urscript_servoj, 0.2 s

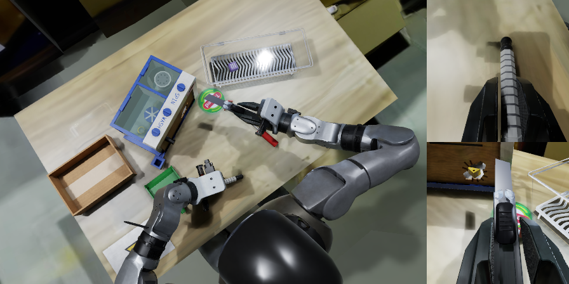R joints 37 -69 5 -28 51 -22 -4, 230 -210 85, 91 31 -28, 33 -94 3, 21. L joints -60 42 -70 -18 -28 27 -53, 144 -47 30, -39 -62 -68, -86 50 3, 13. Camera 149 -13 835, 10 -12 -99, -76 -65 0
servoj([0.6541, -1.2098, 0.0923, -0.4900, 0.8909, -0.3793, -0.0701]) # right
rq_move(190) # right
servoj([-1.0554, 0.7274, -1.2224, -0.3107, -0.4910, 0.4706, -0.9190]) # left
rq_move(215) # left

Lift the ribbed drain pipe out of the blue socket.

rq_move(255) # right
servoj([-1.0894, 0.6657, -1.2233, -0.1897, -0.5673, 0.5305, -1.0213]) # left
rq_move(255) # left
